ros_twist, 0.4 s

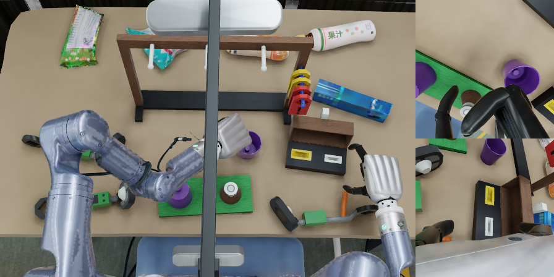R 321 -327 132, 40 55 -74, 90 -8 42, 84, tips -15 73 148, -24 142 153, -27 73 96, -43 81 86, -57 79 69. L 382 -36 104, -7 -3 -100, 56 -83 -2, 82, tips 27 69 140, 43 139 148, 37 72 86, 53 78 76, 67 77 62. Camera -72 0 1278, 38 0 -93, 1 -100 0

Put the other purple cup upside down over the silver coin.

right_twist: {linear: {x: 0.000, y: 0.000, z: 0.000}, angular: {x: 0.00, y: 0.00, z: 0.00}}
right_gripper: {position: 0.088}
right_thumb: {thumb_x: 0.000, thumb_y: 0.000, thumb_z: 0.000}
right_index: {index_x: 0.000, index_y: 0.000, index_z: 0.000}
right_middle: {middle_x: 0.000, middle_y: 0.000, middle_z: 0.000}
right_ring: {ring_x: 0.000, ring_y: 0.000, ring_z: 0.000}
right_little: {little_x: 0.000, little_y: 0.000, little_z: 0.000}
left_twist: {linear: {x: 0.040, y: -0.071, z: -0.026}, angular: {x: 0.04, y: -0.09, z: -0.05}}
left_gripper: {position: 0.087}
left_thumb: {thumb_x: 0.000, thumb_y: 0.000, thumb_z: 0.000}
left_index: {index_x: 0.000, index_y: 0.000, index_z: 0.000}
left_middle: {middle_x: 0.000, middle_y: 0.000, middle_z: 0.000}
left_ring: {ring_x: 0.000, ring_y: 0.000, ring_z: 0.000}
left_little: {little_x: 0.000, little_y: 0.000, little_z: 0.000}
